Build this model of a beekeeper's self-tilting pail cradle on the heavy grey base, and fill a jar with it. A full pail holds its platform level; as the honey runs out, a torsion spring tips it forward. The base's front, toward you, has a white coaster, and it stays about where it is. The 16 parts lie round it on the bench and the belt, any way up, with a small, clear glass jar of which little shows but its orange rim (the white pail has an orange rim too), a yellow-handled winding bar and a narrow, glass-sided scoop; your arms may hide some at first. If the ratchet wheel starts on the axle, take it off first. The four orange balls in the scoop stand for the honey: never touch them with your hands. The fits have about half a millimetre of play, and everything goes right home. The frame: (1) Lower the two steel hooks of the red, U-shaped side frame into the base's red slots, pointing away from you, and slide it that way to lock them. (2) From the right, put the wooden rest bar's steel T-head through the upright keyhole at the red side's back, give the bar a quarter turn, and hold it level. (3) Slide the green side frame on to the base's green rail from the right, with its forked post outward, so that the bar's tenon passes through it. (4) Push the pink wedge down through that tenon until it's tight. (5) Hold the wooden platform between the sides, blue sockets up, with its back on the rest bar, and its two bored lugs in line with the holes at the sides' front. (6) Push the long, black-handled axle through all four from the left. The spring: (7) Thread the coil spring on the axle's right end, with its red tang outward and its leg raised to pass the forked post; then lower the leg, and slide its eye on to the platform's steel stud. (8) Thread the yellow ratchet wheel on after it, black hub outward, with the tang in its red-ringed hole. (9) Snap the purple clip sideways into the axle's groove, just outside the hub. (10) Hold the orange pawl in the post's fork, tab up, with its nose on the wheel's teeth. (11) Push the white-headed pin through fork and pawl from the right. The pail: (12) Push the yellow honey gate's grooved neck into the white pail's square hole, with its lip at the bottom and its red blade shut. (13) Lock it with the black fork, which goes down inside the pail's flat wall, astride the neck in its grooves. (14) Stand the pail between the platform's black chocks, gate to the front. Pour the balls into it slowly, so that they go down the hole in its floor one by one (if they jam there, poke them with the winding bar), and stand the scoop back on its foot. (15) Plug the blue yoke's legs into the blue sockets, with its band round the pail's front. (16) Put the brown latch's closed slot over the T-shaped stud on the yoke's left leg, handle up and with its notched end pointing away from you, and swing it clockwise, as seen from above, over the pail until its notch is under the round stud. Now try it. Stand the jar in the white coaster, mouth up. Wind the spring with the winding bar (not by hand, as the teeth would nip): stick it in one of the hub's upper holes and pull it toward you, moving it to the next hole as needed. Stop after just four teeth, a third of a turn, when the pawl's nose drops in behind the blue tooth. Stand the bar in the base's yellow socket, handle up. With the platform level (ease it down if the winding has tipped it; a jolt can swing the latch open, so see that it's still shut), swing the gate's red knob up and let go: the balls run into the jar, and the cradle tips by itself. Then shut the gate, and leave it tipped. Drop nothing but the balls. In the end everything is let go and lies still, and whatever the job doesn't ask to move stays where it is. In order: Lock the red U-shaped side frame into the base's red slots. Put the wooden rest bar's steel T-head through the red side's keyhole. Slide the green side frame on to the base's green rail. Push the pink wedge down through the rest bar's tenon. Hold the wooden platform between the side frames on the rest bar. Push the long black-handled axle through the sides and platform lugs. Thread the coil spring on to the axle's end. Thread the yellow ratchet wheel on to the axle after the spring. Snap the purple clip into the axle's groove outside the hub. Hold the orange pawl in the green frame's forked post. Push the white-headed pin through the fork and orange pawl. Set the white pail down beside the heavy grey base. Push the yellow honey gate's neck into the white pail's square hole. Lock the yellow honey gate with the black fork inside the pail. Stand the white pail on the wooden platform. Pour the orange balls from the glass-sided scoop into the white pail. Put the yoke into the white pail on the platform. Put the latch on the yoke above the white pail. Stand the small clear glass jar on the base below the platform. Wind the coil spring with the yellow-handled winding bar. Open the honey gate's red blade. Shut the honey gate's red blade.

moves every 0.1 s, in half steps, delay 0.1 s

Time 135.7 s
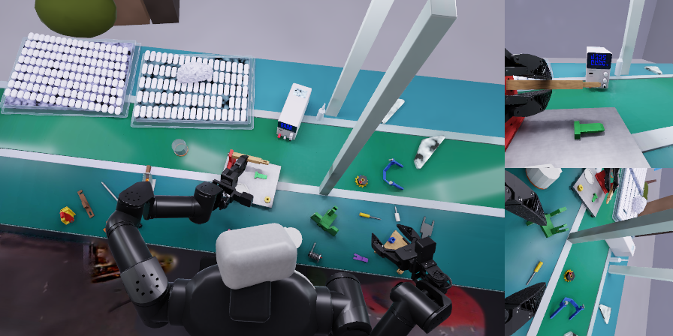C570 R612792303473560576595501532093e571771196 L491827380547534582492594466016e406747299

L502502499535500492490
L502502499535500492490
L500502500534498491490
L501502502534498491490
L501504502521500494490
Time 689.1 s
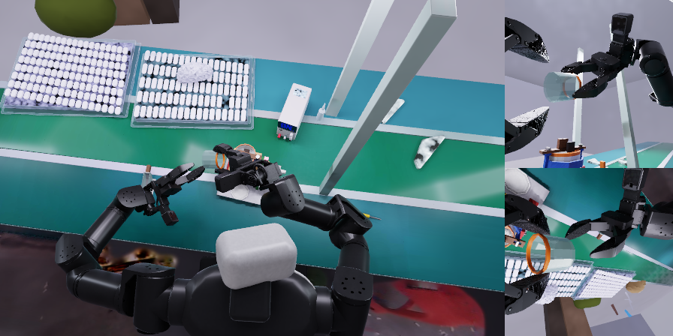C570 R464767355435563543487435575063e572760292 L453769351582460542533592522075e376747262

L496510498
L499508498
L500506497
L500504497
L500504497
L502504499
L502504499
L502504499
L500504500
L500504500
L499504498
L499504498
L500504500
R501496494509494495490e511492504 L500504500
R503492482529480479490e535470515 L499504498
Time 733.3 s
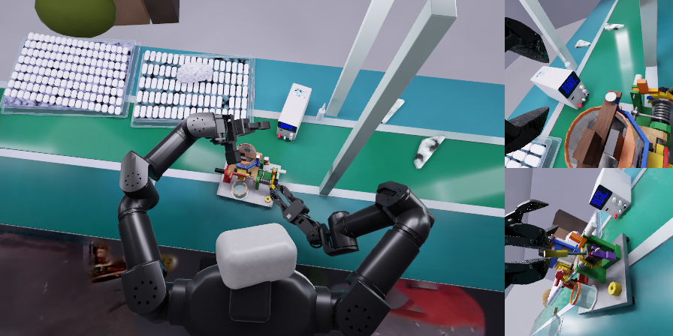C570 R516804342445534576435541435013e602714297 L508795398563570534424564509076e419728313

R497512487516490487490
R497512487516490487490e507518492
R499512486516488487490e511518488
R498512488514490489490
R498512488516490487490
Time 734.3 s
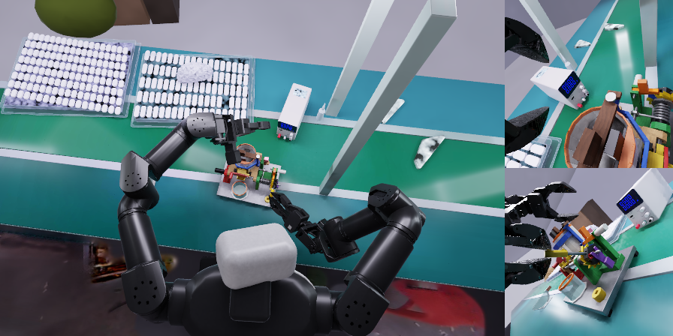C570 R515809335438525574459570442013e599719299 L508795398563570534424564509076e419728313

R498514491514492486490
R498516491516492485490
R498516491515492483490
R499516493515494483490e497514500
R498516491514494486490e500516497
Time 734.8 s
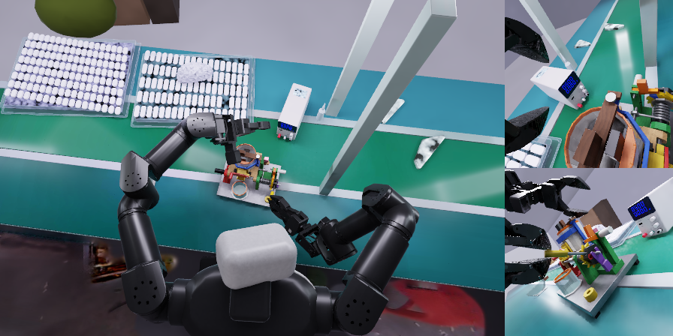C570 R514812333436523573473582450013e596722300 L508795398563570534424564509076e419728313

R499516493514494486490
R499516493515494483490
R499516493515494483490
R499516493513494484490
R501518494513496484490
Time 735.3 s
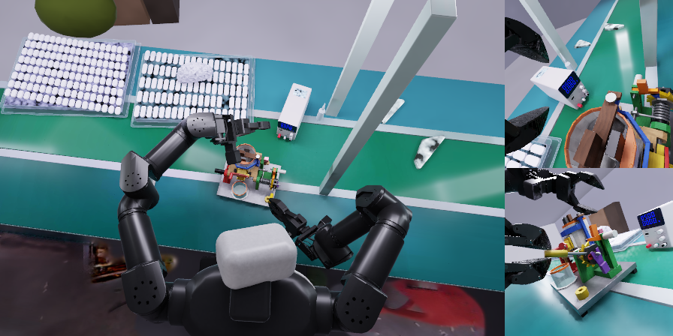C570 R514816331435522573488591461013e593726301 L508795398563570534424564509076e419728313

R499518496515496483490e490522500
R499518496515496483490e492522499
R499518496515496483490
R500518497515498483490
R499518498513498484490
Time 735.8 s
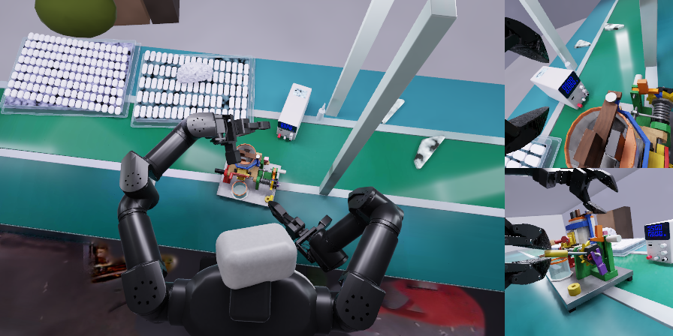C570 R514820330435522573503597474013e589731302 L508795398563570534424564509076e419728313

R499518498513498484490
R499518498515498483490
R499518498515500483490
R498518501515500483490
R498518501515500483490
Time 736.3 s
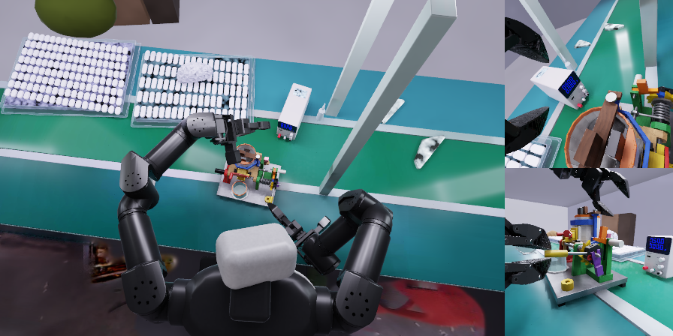C570 R513824329437521575520597490013e584738302 L508795398563570534424564509076e419728313

R498516501513500484490
R498510501508502491490
R498510501507502492490
R500512503508502488490
R500512503508502488490
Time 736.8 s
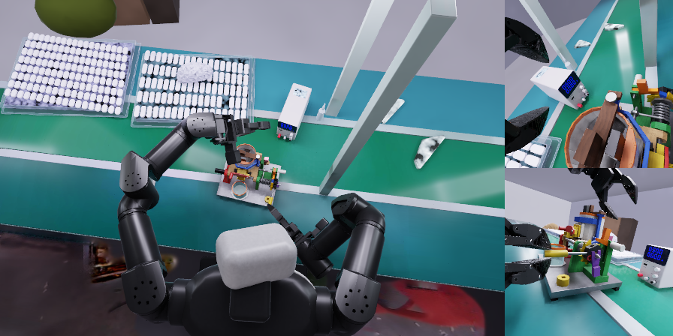C570 R513827329440521577530595498013e581743301 L508795398563570534424564509076e419728313

R500510503508502491490
R500510503507502492490
R500510503507502492490e503520487
R500508503507502492490e503518487
R503508503505502493490
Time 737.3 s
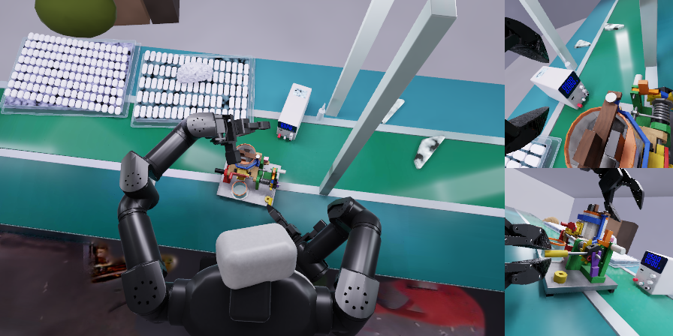C570 R513829329442520579538592505013e579748299 L508795398563570534424564509076e419728313

R501508504507502492490
R501510504507502492490
R501510504507504492490
R501506504505502496490
R500506503505502496490
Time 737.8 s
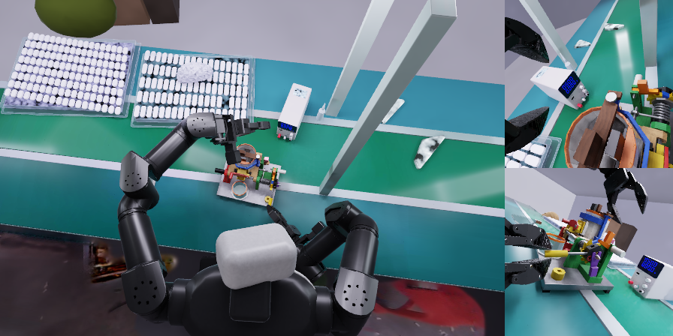C570 R514831330444519581545589510013e577752296 L508795398563570534424564509076e419728313

R501508504505502493490
R501508504507504492490
R501508504507504492490
R500506503503502495490
R501504502
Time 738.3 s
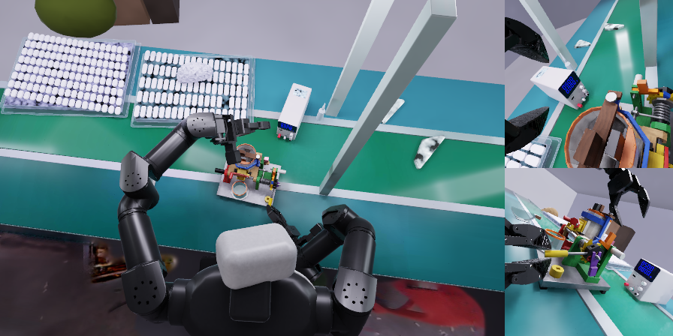C570 R514832330446518583550586514013e576755295 L508795398563570534424564509076e419728313

hold
hold
hold
hold
R502494499488498507490
R502484496474494516490
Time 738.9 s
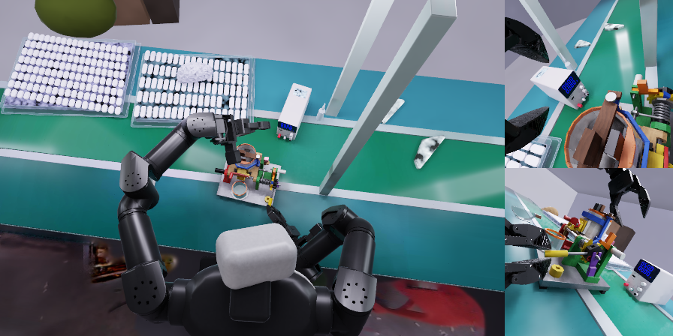C570 R513832330446518582549586513013e576754295 L508795398563570534424564509076e419728313

R503480497475494517490
R504482499481496515490
R504482499484498515490
R504482499485498517490
R504482502485500517490
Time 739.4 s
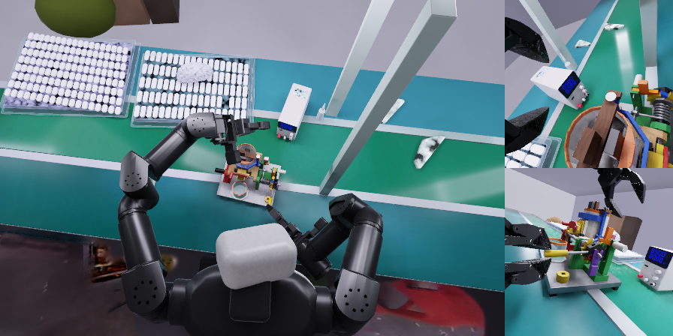C570 R513828329439523575533594497013e581742301 L508795398563570534424564509076e419728313

R504482502484500515490
R504482502484500515490
R504482502485500517490
R503488497490500510490
R503494495
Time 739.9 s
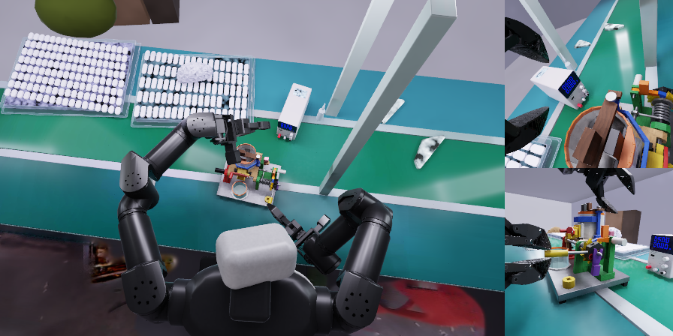C570 R513824328435524572520597485013e585735303 L508795398563570534424564509076e419728313

R501496492498502501490
R502496493
R502496493
R501496494498500501490
R502494496
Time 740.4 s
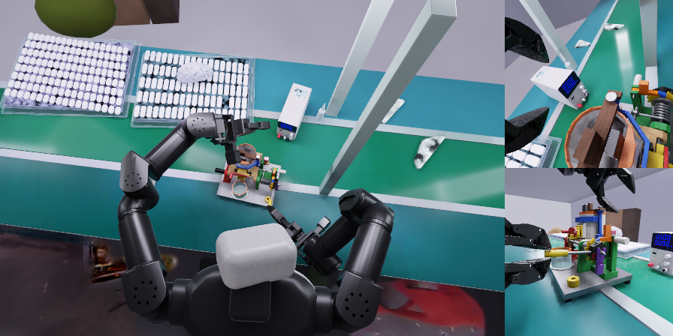C570 R513824326435525572519597484013e585735302 L508795398563570534424564509076e419728313

R500490497
R496488498501500504490
R497490503
R498490501
R499490498
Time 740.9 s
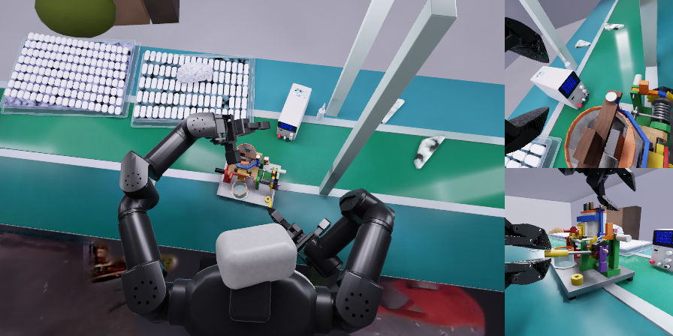C570 R513824324435526571518597482013e586735302 L508795398563570534424564509076e419728313

R497490497
R497490497
R496490498500502503490
R497490500
R497490503
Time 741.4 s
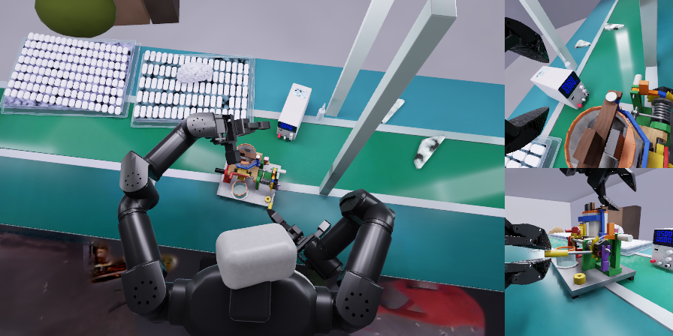C570 R513824322435526571518597481013e586735302 L508795398563570534424564509076e419728313

R498490507
R498490507
R498490507
R498490507
R498490507
R497492505
R497496503
hold
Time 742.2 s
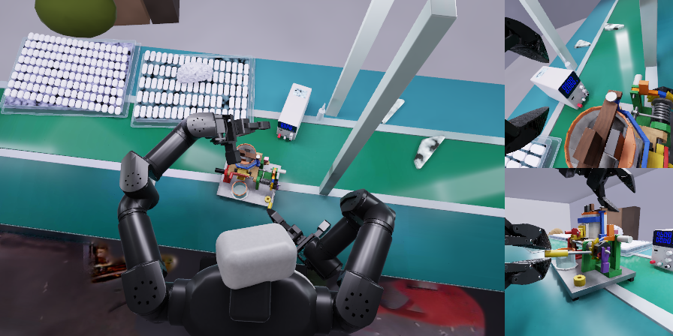C570 R512823323435525572517597481013e586735302 L508795398563570534424564509076e419728313

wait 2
R502502499497504503490e505504496
R502510493482516512490e516508487
R503520485460532524490e532514476
R497522477444546535490e545518466
R491512473434554546490e554518456
